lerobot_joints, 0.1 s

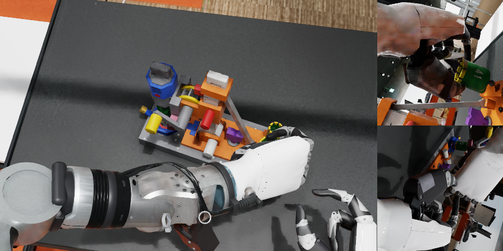R joints -3 -51 56 26 19 -62 -50, 275 -165 160, 64 77 3, 74 -62 25, 22, tips 10 86 182, 0 123 182, -11 82 116, -28 85 117, -46 87 119. L joints -79 18 -99 15 63 14 -11, 361 -120 104, 70 -3 -71, 3 100 0, 39, tips 6 -73 186, -4 -131 182, -16 -84 118, -33 -83 117, -51 -87 118. Camera 93 -33 765, 40 6 -91, 14 -99 0
{"right_j1.pos": -3.5, "right_j2.pos": -50.8, "right_j3.pos": 56.0, "right_j4.pos": 26.0, "right_j5.pos": 19.1, "right_j6.pos": -62.0, "right_j7.pos": -49.7, "right_grip.pos": 23, "right_thumb_x.pos": 10.5, "right_thumb_y.pos": 86.1, "right_thumb_z.pos": 181.9, "right_index_x.pos": -0.2, "right_index_y.pos": 123.0, "right_index_z.pos": 181.7, "right_middle_x.pos": -10.7, "right_middle_y.pos": 82.2, "right_middle_z.pos": 116.2, "right_ring_x.pos": -28.1, "right_ring_y.pos": 84.6, "right_ring_z.pos": 116.9, "right_little_x.pos": -46.0, "right_little_y.pos": 86.9, "right_little_z.pos": 118.8, "left_j1.pos": -79.4, "left_j2.pos": 18.2, "left_j3.pos": -98.6, "left_j4.pos": 14.8, "left_j5.pos": 63.0, "left_j6.pos": 14.2, "left_j7.pos": -11.4, "left_grip.pos": 40, "left_thumb_x.pos": 5.8, "left_thumb_y.pos": -73.0, "left_thumb_z.pos": 185.9, "left_index_x.pos": -4.1, "left_index_y.pos": -131.1, "left_index_z.pos": 181.5, "left_middle_x.pos": -15.7, "left_middle_y.pos": -83.5, "left_middle_z.pos": 118.1, "left_ring_x.pos": -33.0, "left_ring_y.pos": -83.1, "left_ring_z.pos": 116.6, "left_little_x.pos": -50.8, "left_little_y.pos": -86.7, "left_little_z.pos": 117.7}

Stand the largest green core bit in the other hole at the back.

{"right_j1.pos": -3.5, "right_j2.pos": -50.8, "right_j3.pos": 56.0, "right_j4.pos": 26.0, "right_j5.pos": 19.1, "right_j6.pos": -62.0, "right_j7.pos": -49.7, "right_grip.pos": 31, "right_thumb_x.pos": 10.4, "right_thumb_y.pos": 86.8, "right_thumb_z.pos": 181.7, "right_index_x.pos": -0.2, "right_index_y.pos": 122.1, "right_index_z.pos": 181.4, "right_middle_x.pos": -10.7, "right_middle_y.pos": 82.2, "right_middle_z.pos": 116.2, "right_ring_x.pos": -28.0, "right_ring_y.pos": 84.6, "right_ring_z.pos": 116.9, "right_little_x.pos": -46.0, "right_little_y.pos": 86.9, "right_little_z.pos": 118.8, "left_j1.pos": -79.2, "left_j2.pos": 18.0, "left_j3.pos": -99.0, "left_j4.pos": 15.6, "left_j5.pos": 63.4, "left_j6.pos": 14.5, "left_j7.pos": -11.4, "left_grip.pos": 0, "left_thumb_x.pos": 5.8, "left_thumb_y.pos": -72.8, "left_thumb_z.pos": 185.9, "left_index_x.pos": -4.1, "left_index_y.pos": -131.0, "left_index_z.pos": 181.5, "left_middle_x.pos": -15.6, "left_middle_y.pos": -83.6, "left_middle_z.pos": 117.9, "left_ring_x.pos": -33.0, "left_ring_y.pos": -83.1, "left_ring_z.pos": 116.6, "left_little_x.pos": -50.8, "left_little_y.pos": -86.7, "left_little_z.pos": 117.7}
